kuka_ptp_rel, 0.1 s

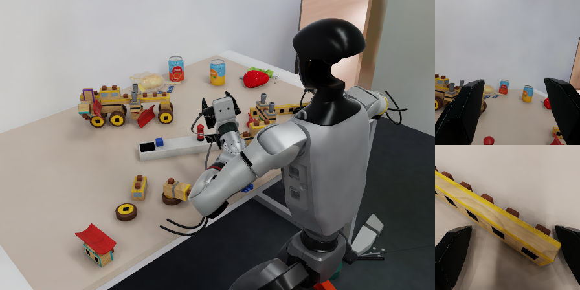R joints -25 -65 26 43 64 4 28, 358 -375 16, 86 6 -50, 8 -100 1, 82. L joints -29 54 -49 -35 -40 -24 41, 305 61 217, 85 -34 40, -43 -89 17, 58. Camera -525 738 754, 65 -54 -54, -64 -77 -1

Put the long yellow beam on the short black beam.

R: PTP_REL {A1 3.47, A2 -0.91, A3 -0.91, A4 -7.11, A5 1.76, A6 0.15, A7 -5.61}
R: GRIP(82.8)
L: GRIP(59.0)
